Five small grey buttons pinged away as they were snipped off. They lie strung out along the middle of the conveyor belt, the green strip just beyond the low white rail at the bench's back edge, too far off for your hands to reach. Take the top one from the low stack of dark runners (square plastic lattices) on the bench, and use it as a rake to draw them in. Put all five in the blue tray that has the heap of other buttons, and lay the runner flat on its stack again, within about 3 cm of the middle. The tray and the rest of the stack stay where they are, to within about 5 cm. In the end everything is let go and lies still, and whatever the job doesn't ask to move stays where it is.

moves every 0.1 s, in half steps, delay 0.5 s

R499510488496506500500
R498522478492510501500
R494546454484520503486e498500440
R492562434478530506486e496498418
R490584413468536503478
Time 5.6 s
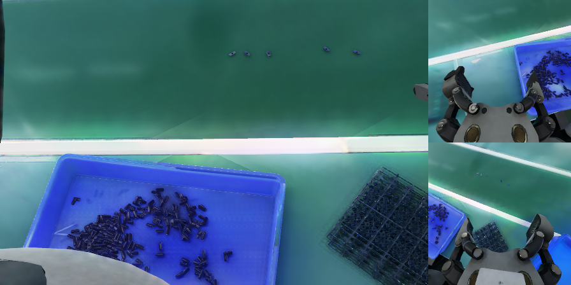C558 R566642360471557577594503533121e561651251 L369672347527559576595499468121e371659229

R487594401466542505485
R482598397467544507478e472498412
R480598397467544509485e484480411
R484598395464542505478
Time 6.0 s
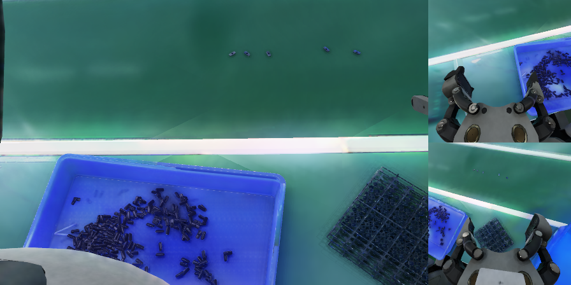C558 R566647354479563575598508521113e559652244 L369672347527559576595499468121e371659229

R484598395465542507485
R481594401465542509478e499468448
R481590405465542509485e516456456
R488574419468534505491
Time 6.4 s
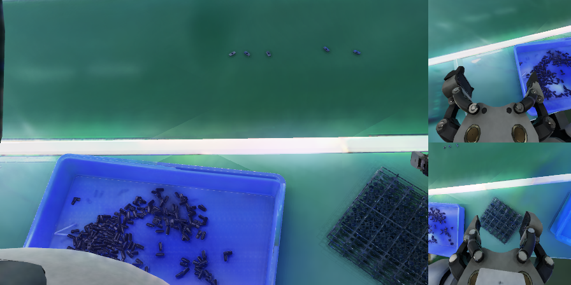C558 R564665335498578562598514485086e554652228 L369672347527559576595499468121e371659229

R488560433472530505500
R492538459482520504500e532464497
R496524476488510501500e536462501
R505512486492504499500
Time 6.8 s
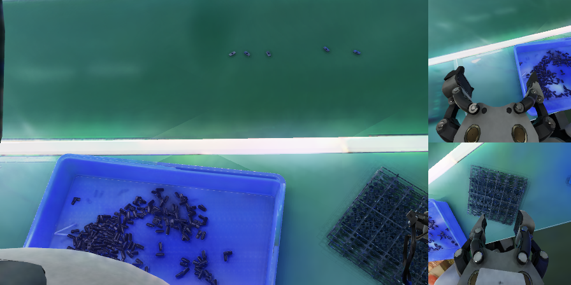C558 R561685316510591539586512450060e552648216 L369672347527559576595499468121e371659229

R502504496
hold
hold
hold
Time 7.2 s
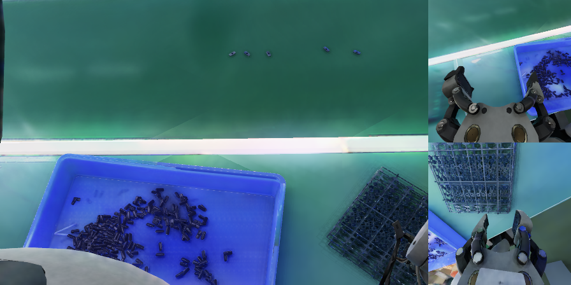C558 R560696305513597521574505432055e556642213 L369672347527559576595499468121e371659229

R500512500
R500524500
R500534500 L508498501496502496500
R500538500e500498500 L514498501489506495500
R498532498e504494500 L530494503481512490491
R500526496 L543492506474516484491
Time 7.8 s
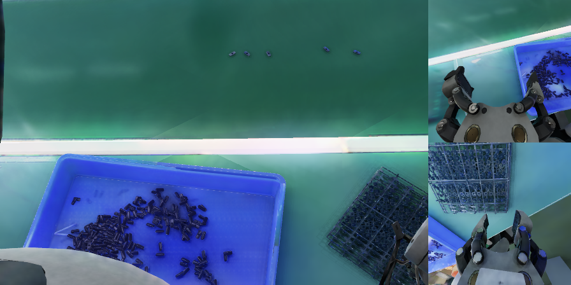C558 R560696304513597519573504432055e558640214 L369672347527559576595499468121e371659229

R500520498 L555488509466522479485e403482577
R500516500 L561488508460526476489e390468593
R500510500500500500460 L561488508458528478485
R498504500500500500460 L561488510458526476489
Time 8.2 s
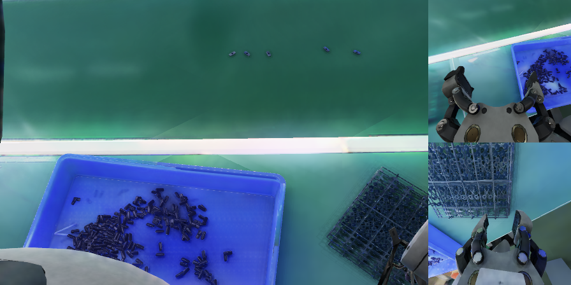C558 R560703304513597520573504432055e557641214 L373672346533564570593491464118e365658234

R498500500500500500460 L563486510460526476484e429446603
R500498500502500500468 L561488508458526476489e431432601
R500486500502500500468 L561490506458526478485
R500474500500502500468 L563490510460524478489
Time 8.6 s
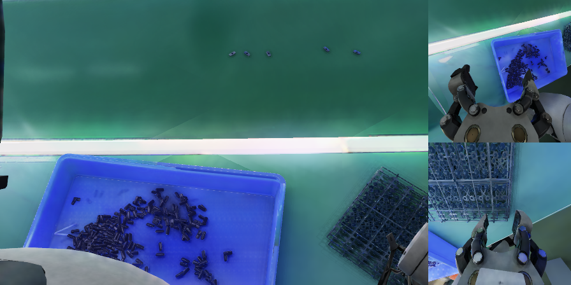C558 R560707304513597519574503432042e557641214 L385669347555572542582463456100e349654251

R496452504500498500490e527472506 L577486511464516481485e500462590
R493434509e533462507 L585486512468510485490e517480579
R476428520504488504490 L602482513477504486486
R459428532507482509490 L614482516483496488490
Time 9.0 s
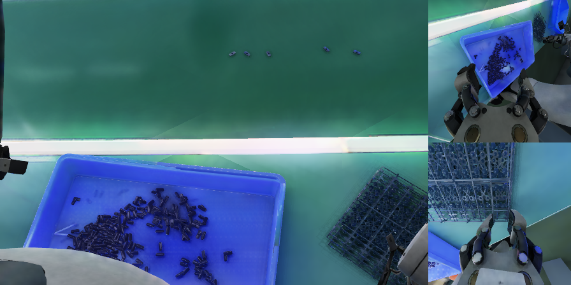C558 R560706304513597519574504432032e557641214 L397666349573568511565437457083e339646269

R442444548509476513490e535476535 L624478513487492489487
R429458559511470515490e538478547 L625478510487490491491e542506542
R421476560510466517490 L627476508487492491487e542502544
R414484564512466519490 L625478509487492493490
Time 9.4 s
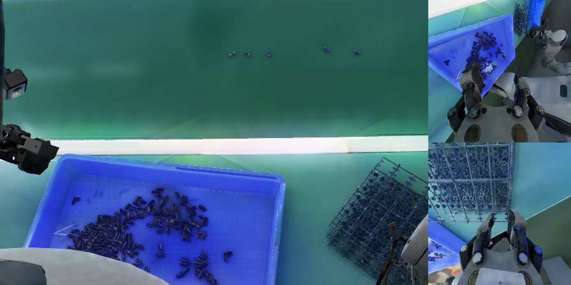C558 R558696305511598519574505433032e561637215 L413663351582557488551420470066e340640286

R412488568512466521490 L619488507489494491487
R412488568512466521490e525492572 L611498504491494493492
R416488568512468521490e523490574 L589512502494496497495
R421488561510468517490 L572516497496498496500
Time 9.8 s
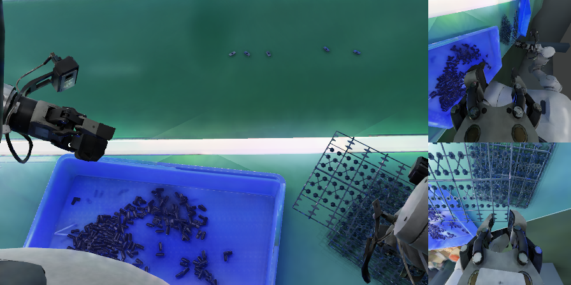C558 R541686315492596526585520452032e568634224 L441659355587548488546413485048e351645295

R438490550509476513490 L544518500
R457490538509484509490 L528516495
R478494518505492506490 L512510499
R491496507e503494508 L504504498
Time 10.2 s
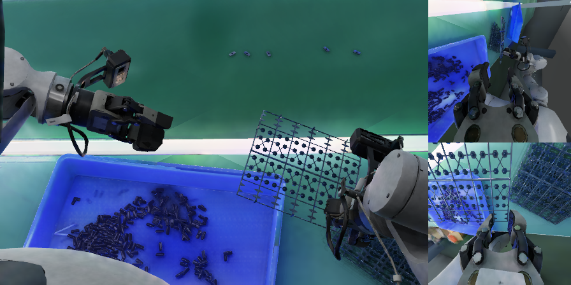C558 R522684327469591529589538476032e570636236 L464658356590543489543410493036e363648301

Re504492504
hold
hold
hold
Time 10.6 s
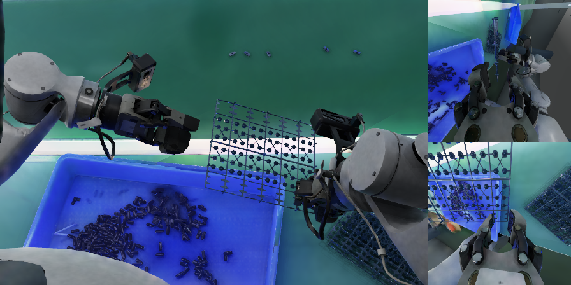C558 R514683334460587528589544489032e571638245 L470661356590542490542409494035e368649302

L516512497500500500495
L530520495500500500495
L543526490500502498490
L547528490500500498493
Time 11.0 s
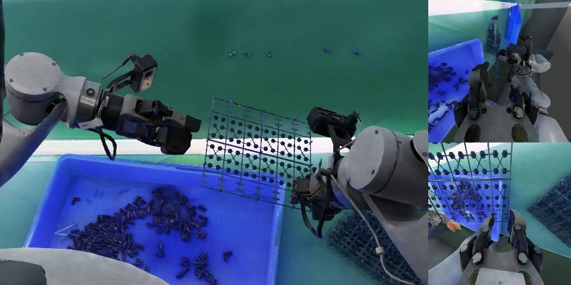C558 R513682334459587528589545489032e571637246 L470661355590542489542409494035e369650302

L535522491498500500492
L524512494500502500495
L510504499500500500489
L504498500500500500491
L502498502500500500482
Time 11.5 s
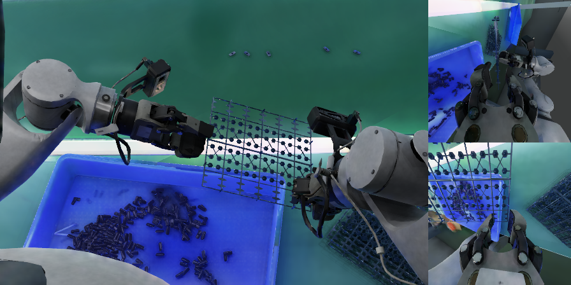C558 R513682334459587528589545489032e571637246 L478666355590542490541409494025e372651302

L502498500500500500486
hold
hold
hold
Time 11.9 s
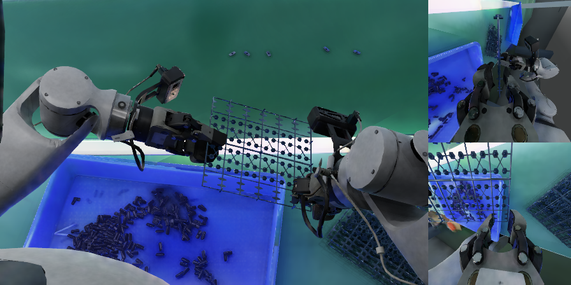C558 R513682334459587528589545489032e571637246 L480668354590542489541409494016e375652302

hold
R502500500500500500519
R502500500500500500519
R504492498500500500516
R507484493
R513468491499500506500e517468486 L496498500500502498496
R519456490499500512500e518464478 L490498501499502494497
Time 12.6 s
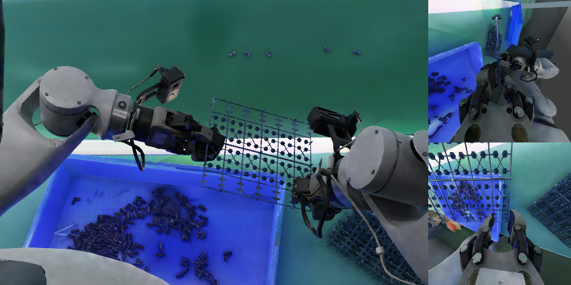C558 R513682334459587528589545489033e571637245 L480668354590542490542409495004e375652302

R520462500503500528500 L472500505497504486497
R513474509504498544500 L456506506496504480496
R509484515503500554500 L439510510494506476496
R506484520503502558500e479532490 L428508507491508471497
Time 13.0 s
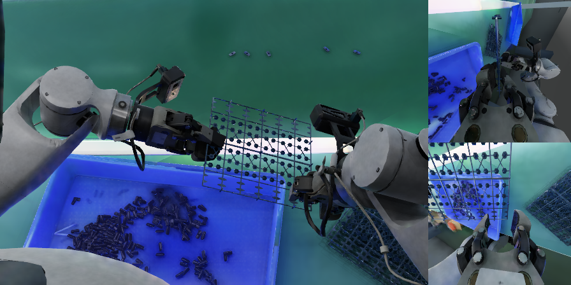C558 R514680334458586528588547489049e572636244 L480667353590542489541409494004e375652301

R500488522503502558500e484526503 L429508511491506471496
R496494522503500556500 L437508510492506475496
R480500524503498558493 L455506508494504482497
R471502529504498560493 L470504507495502488496
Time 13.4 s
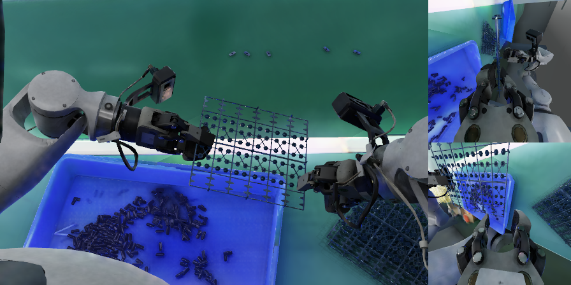C558 R516671334437573528574567493049e571636240 L475666354594530484529405493004e373652300

R467502529504498560489e466542543 L486500505497500494496e485486511
R467502531503498558493e468534547 L494502505e479484514
R476508522502498540494 L496506500
R479506516501498528500
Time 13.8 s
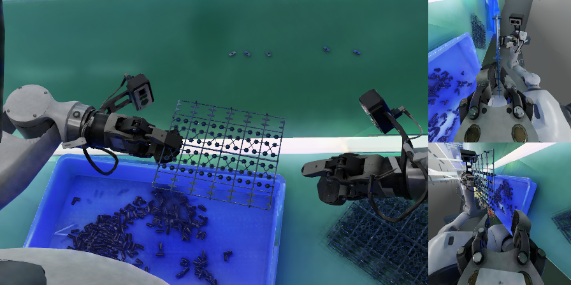C558 R516668338413539529540592497048e566643241 L462668355597510477509401496004e371653299

R489500509501500514500
R494500505e507494505 Le492494505
Re510490501 Le492494505
hold
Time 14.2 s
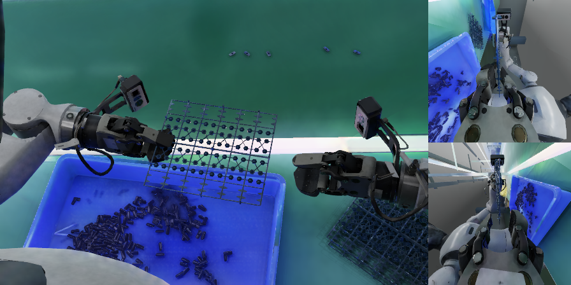C558 R511668343404501528501600500037e559652249 L459668355597506477505400498004e369651300

hold
hold
hold
hold
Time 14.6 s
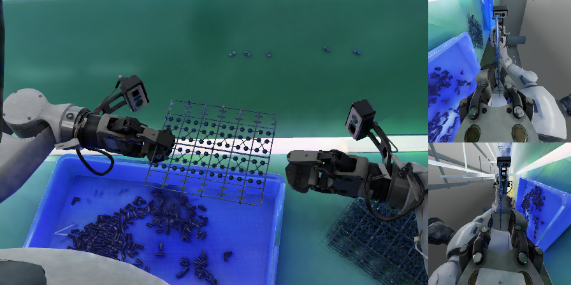C558 R509669345404492528491600500035e557654252 L459668355597506477505400498004e369650301

R482500504500500500495
R467498507500498500495
R453498510500498502490
R447498513500500502492e501498510
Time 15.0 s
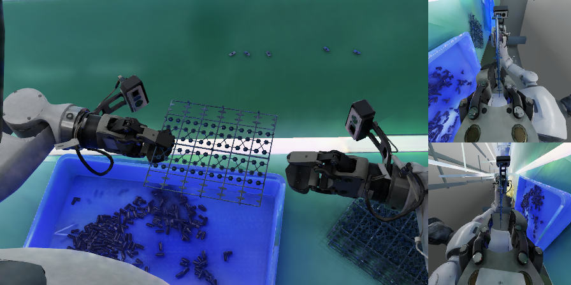C558 R509669345404492528492600500035e557654252 L459668355597506477506400498004e368650301

R459498508500500502491e509492509
R474500502500498500495
R490500503500498500489
R496500500500500500491
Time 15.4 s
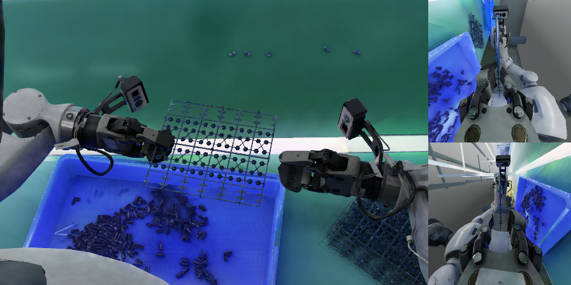C558 R505669346404492528492600500030e556655253 L459668355597506477506400498004e368650301

R498502500500500500483e512488503
R498502500500500500487e514486503
R502504500
R502504500
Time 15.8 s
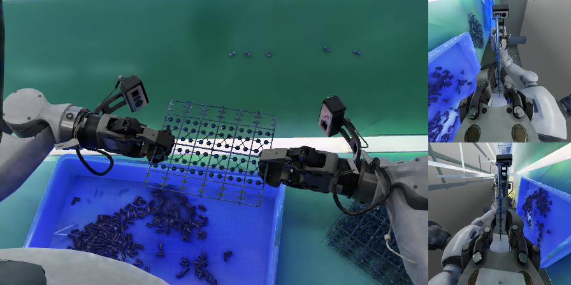C558 R498668347404491527491600501019e557654254 L459668355597506477506400498004e368650301

hold
hold
L498500500500502500524
L498500500500500500524
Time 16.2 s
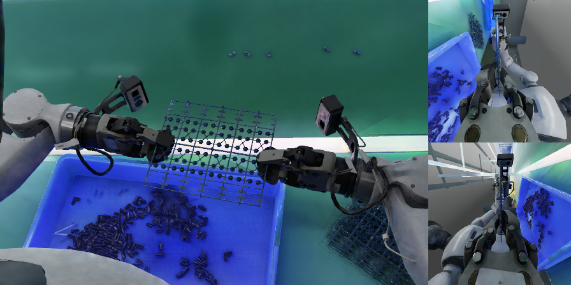C558 R498668348404490527490600501005e558653255 L459668355597506477506400498004e368650301

R504500500 L492498503500500498518
R504498498 L484498501
R510500503498504498496e518484498 L457500508500498502500e464482505
R515500509496508496496e522480494 L433498512e450474503
R514504525489518491496 L408500504501494512500
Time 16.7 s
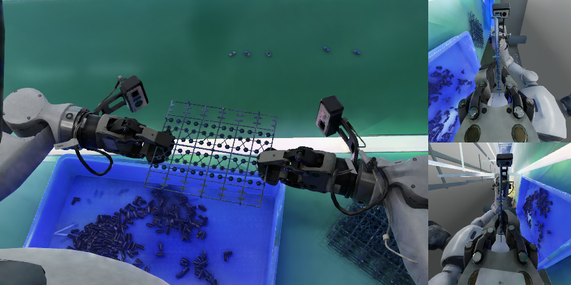C558 R498668348404491527491600501005e558653255 L459668355597506476506400498017e368650301

R512502539485526489496 L397496495501488516500
R501502554481534486496 L386494484504484520500
R492502571478542482496 L384494479502484522500
R485498574478544482496 L385494476502484522500
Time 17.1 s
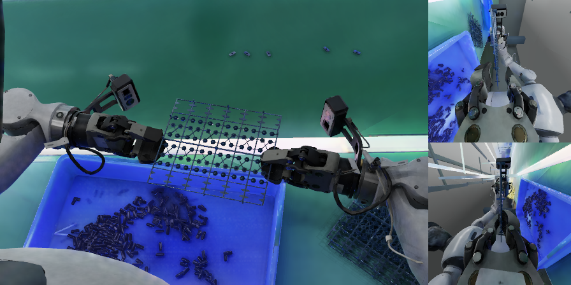C558 R500668349405493531492600499005e560651254 L451667357597505477505400498027e361647300

R483496576476546482496 L390494478504484522500
R479494576476546484496 L416496482501488516500
R475488579480544484496 L443498487501492512500
R473486581480544484496 L473502490499496506500
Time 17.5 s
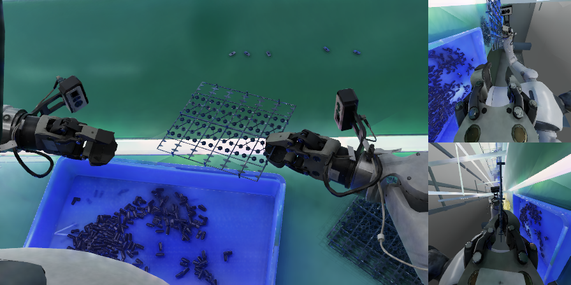C558 R501670362417509555501599485005e562649252 L429665355597519488519402497027e344641291

R472484583479544486496e405556581 L491502495
R470482585479544488496e384550595
R468482587481544488496 Le496488504
R466486586481542488496 Le494488505
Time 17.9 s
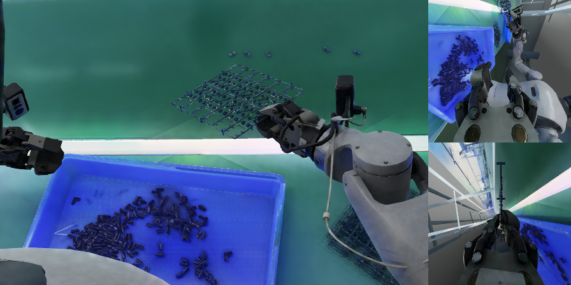C558 R501673379445534577507593464005e556653257 L411663351595531497531405498027e331632282

R464488586479542488496
R468496585479532492496e404452613
R472500587481522494496
R489508577484516495496
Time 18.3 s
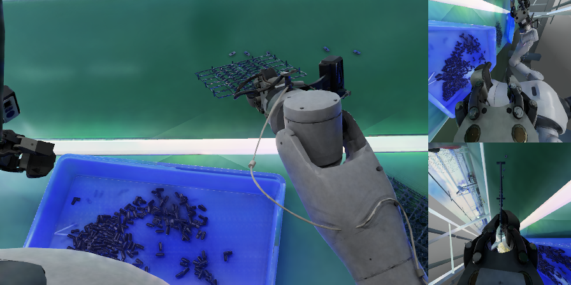C558 R500673394477552582504585447004e541660271 L410663351595531498531405498027e329630280

R486508568488508499496
R494506549492502501496e495442553
R495502533e507454535
R506498518
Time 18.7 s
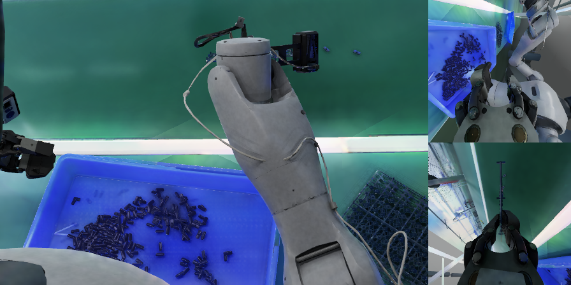C558 R497675411505566575496575434004e519657292 L410663351595531498531405499027e329629280

R505498506
hold
R498496500
R498496500
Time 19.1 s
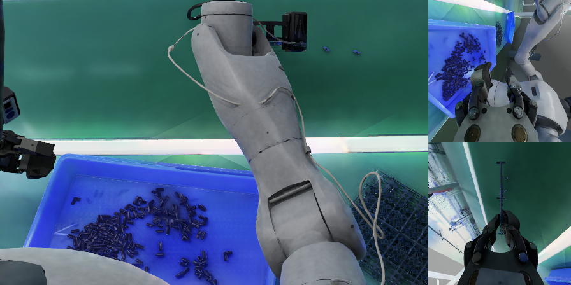C558 R495677423509572569492569428004e512645305 L410663351595531497531405499027e329629280

hold
hold
hold
R498508500
R498516502498500500496
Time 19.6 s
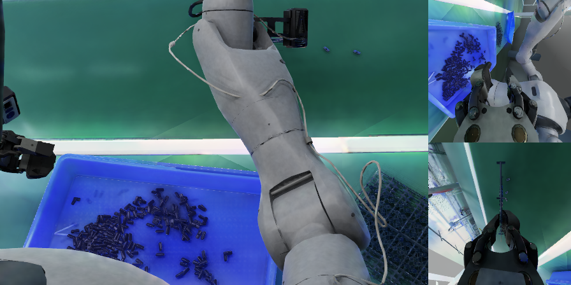C558 R496677424510572569493569428004e513643307 L410663351595531497531405499027e329629281

R500526498
R498528496
R494524480
R497520466e522524480
R495514450e529534467
R500510440
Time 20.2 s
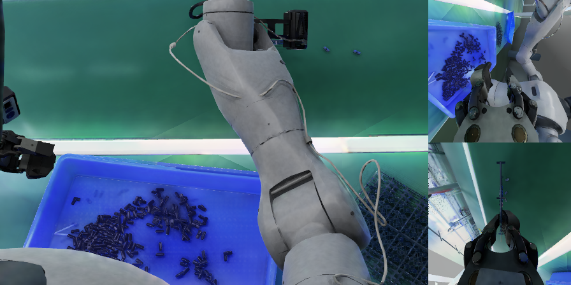C558 R496679424510572568492569428005e514643306 L410663351595531497531405499027e329629281

R495510424
R494508412
R492508408e530546437
R491508406e536536438
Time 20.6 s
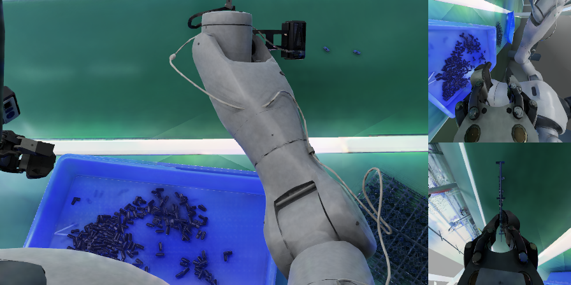C558 R495682420509572569492569428005e515647303 L410663351595531497531405499027e329629281

R495508406
R491508406
R491508406
R492508408e537516444
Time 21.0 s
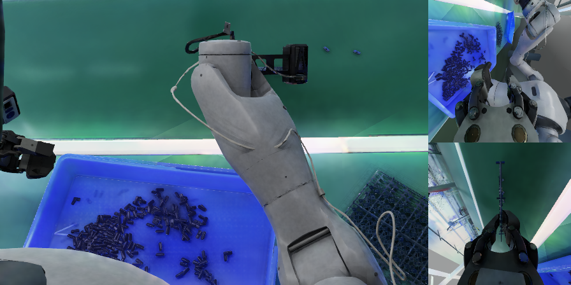C558 R494682405510572569492569428005e519656292 L410663351595531497531405499027e329629281

R493506422e544504460
R498506438
R498494458502500498496
R497482472506500499496
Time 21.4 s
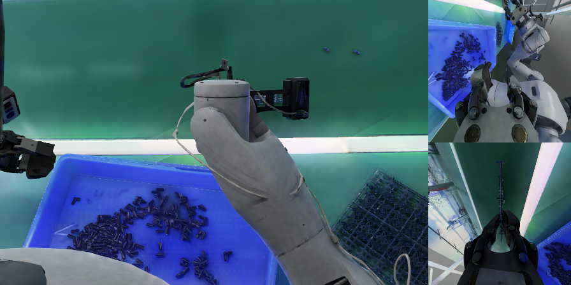C558 R492682384510572569493569428005e525664279 L410663351595531497531405499027e329629281

R507464485516500499496e545486490
R519456490524500498496e563480486
R556466521518498496496
R583486549506498497496
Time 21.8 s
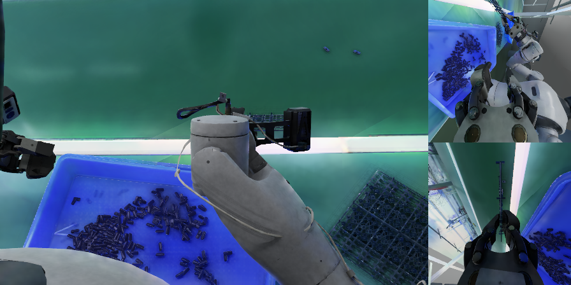C558 R491682371510572569493570429005e531665271 L410663351595531497531405499027e329629281

R611490572
R616490580498504498496
R620492583496504498496e558442539
R618490585e558434543
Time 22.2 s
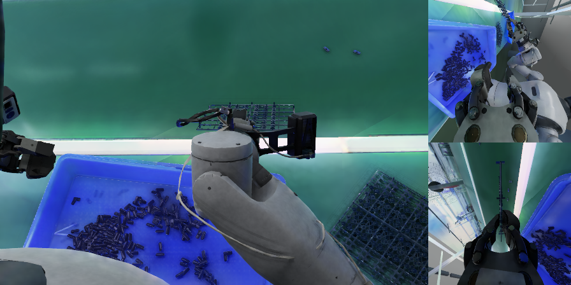C558 R494675370509563577493577437005e538663269 L410663351595531497531405499027e329629281

R622488585498504496496
R618490583
R608494584496502498496
R600498583494502499496e511440559
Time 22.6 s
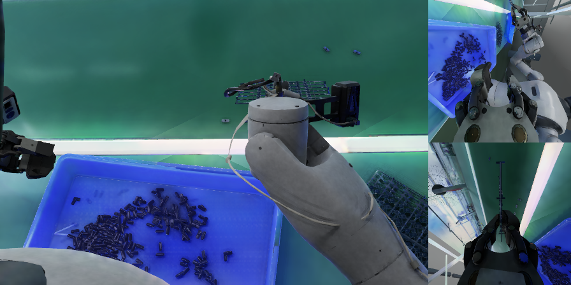C558 R515674386508564576493577436005e549654273 L410663351595531497531405499027e329629281

R568506584492504499496e489442573
R546514584488504497496
R510516567490500501496
R498510548492500503496
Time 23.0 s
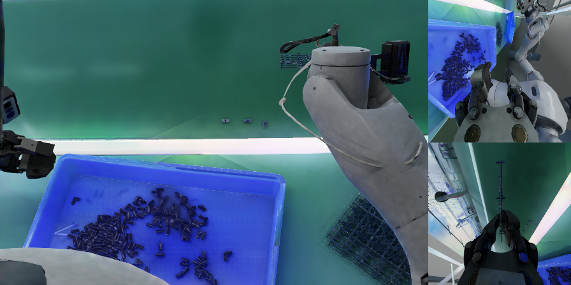C558 R535673401509565575494576435005e555645281 L410663351595531497531405499027e329629281

R496504524
R495498511
R494500503
R496502500
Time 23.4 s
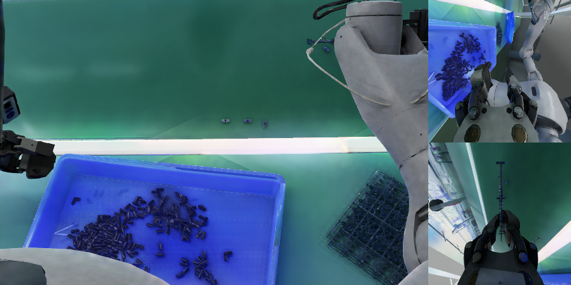C558 R548676417510571570493571430005e553635294 L410663351595531497531405499027e329629281

hold
hold
hold
hold
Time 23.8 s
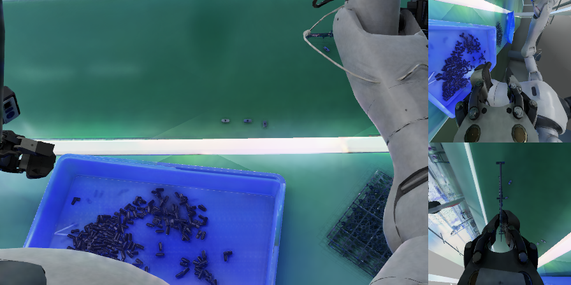C558 R548677422510573568492569428005e549631300 L410663351595531497531405499027e329629281

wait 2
R500508500
R500516500
R500526498
R500532496
R498524482
R497514468
